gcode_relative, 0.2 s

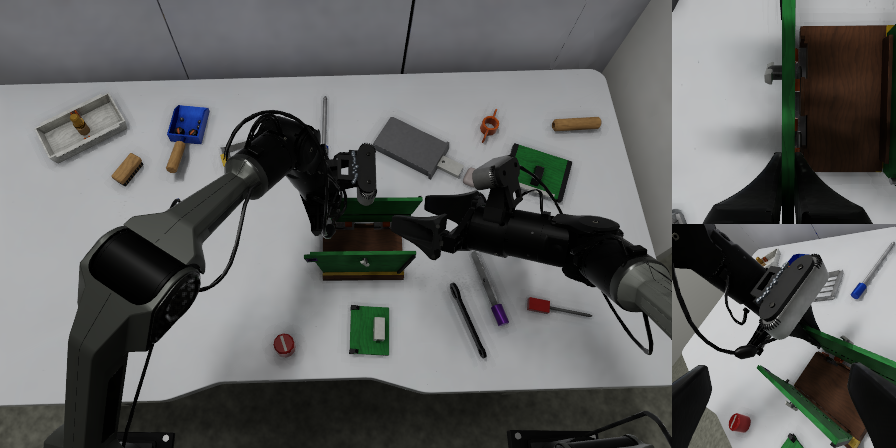R 312 -106 190, 41 84 -37, 58 -55 -60, 93. L 382 10 60, -1 -25 -97, -100 1 1, 6. Camera 9 2 853, 40 0 -92, -1 -100 -1

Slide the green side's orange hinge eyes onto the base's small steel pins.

T1 G91 G1 X0.0 Y0.0 Z0.0 A0.0 B0.0 C0.0 S93.3
T2 G91 G1 X-3.9 Y-0.5 Z-0.8 A0.0 B0.0 C0.0 S0.0
